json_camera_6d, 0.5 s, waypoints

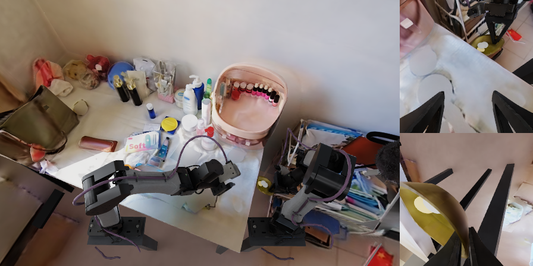R 312 247 996, -46 55 69, 88 39 27, 7. L 114 177 906, 71 8 70, 36 81 -46, 54. Camera 972, -1 -50 -86
{"right": {"position": [0.312, 0.247, 0.996], "rotation": [0.116, -0.737, 0.666, 0.881, 0.386, 0.274], "gripper": 0.007}, "left": {"position": [0.114, 0.177, 0.906], "rotation": [0.606, -0.580, -0.544, 0.361, 0.810, -0.462], "gripper": 0.054}}

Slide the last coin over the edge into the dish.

{"right": {"position": [0.312, 0.247, 0.996], "rotation": [0.115, -0.737, 0.666, 0.881, 0.385, 0.274], "gripper": 0.000}, "left": {"position": [0.027, 0.169, 0.870], "rotation": [0.649, -0.590, -0.481, 0.380, 0.799, -0.466], "gripper": 0.071}}
